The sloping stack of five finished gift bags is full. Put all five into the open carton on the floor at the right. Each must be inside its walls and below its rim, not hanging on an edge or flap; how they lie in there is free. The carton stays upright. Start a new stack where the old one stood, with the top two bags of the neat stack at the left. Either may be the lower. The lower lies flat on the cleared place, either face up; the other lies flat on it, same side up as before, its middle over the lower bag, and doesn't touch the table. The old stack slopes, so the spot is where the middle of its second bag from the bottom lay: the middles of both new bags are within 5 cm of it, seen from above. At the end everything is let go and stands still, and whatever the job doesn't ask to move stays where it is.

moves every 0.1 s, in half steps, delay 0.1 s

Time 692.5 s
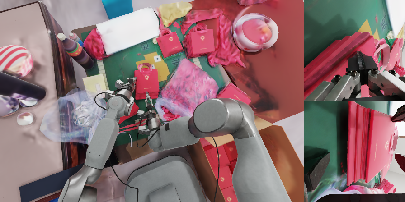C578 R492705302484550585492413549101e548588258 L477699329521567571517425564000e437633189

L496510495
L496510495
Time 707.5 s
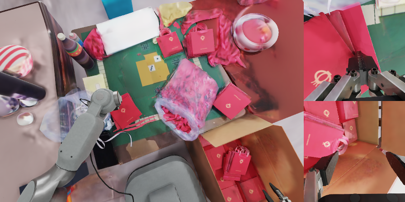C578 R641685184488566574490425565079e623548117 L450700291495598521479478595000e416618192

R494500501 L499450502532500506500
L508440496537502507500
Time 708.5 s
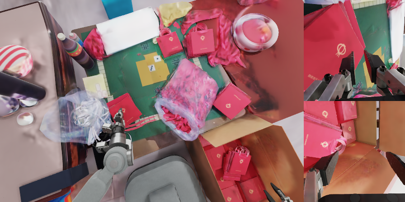C578 R640685184487567573489426566079e623546117 L460686274490564577492423563018e415639143

L537506423533502502511
L536512420532502504507e567514358
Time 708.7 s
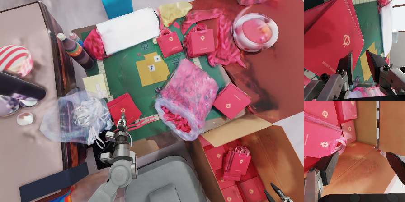C578 R640685184487567573489426566079e623546117 L463685267490552585494415552024e419641130

L540520415532502504511e586510355
L533528410532498501508
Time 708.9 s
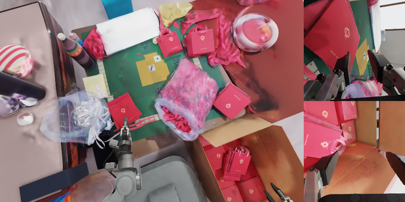C578 R640685184487567573489426566079e623546117 L467684262491543590496410543029e424641120

L526540425530498502510
L523548442530498502506e590500427
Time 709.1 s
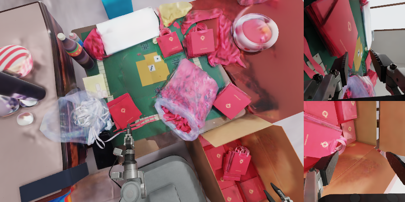C578 R640685184487567573489426566079e623546117 L472686253491528596497404528036e434641107

L505562476526498505500e595512465
L488578496520496503500
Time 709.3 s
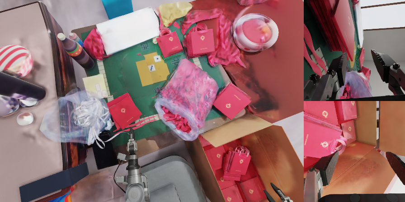C578 R640685184487567573489426566079e623546117 L474691250491517598497401517040e441642104

L480552507510498503500
L488526503
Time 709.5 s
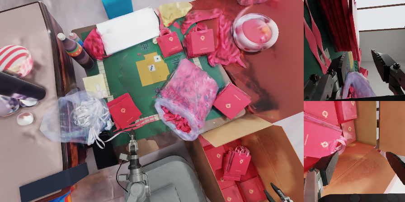C578 R640685184487567573489426566079e623546117 L473696250490513599497401513040e446644104

L495500504
L496496502
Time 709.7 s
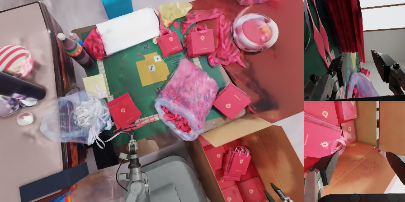C578 R640685184487567573489426566079e623546117 L472698250490513599498401513040e446644105

L496496502
L496496502
L496498502
hold
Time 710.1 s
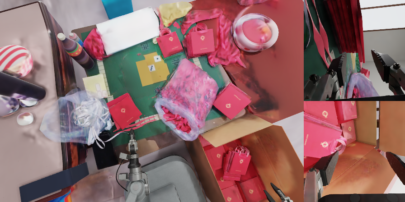C578 R640685184487567573489426566079e623546117 L472698250490513599498401512040e446644105

hold
hold
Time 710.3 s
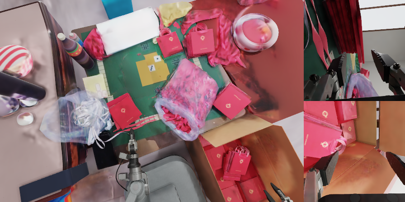C578 R640685184487567573489426566079e623546117 L472697250490512599498401512040e446644105

hold
L491500523
L482500544
L475500558500502500500
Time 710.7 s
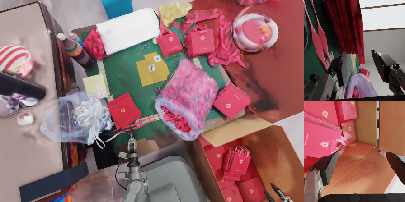C578 R640685184487567573489426566079e623546117 L471698253490513599498401512040e446645107

L477500558
L479502542
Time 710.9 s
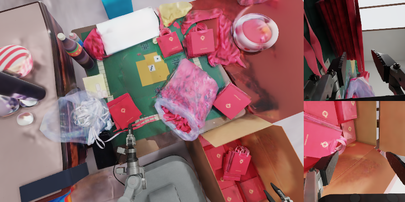C578 R640685184487567573489426566079e623546117 L469697259491513599498401512040e445646111

L486500529
L497504515500500500495
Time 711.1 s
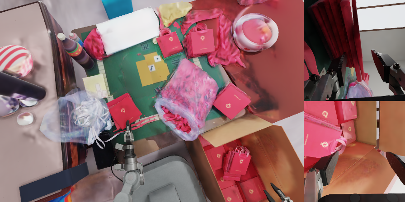C578 R640685184487567573489426566079e623546117 L466697262491512599498401512040e444647113

L498502509500500500495
L500502503500500500475
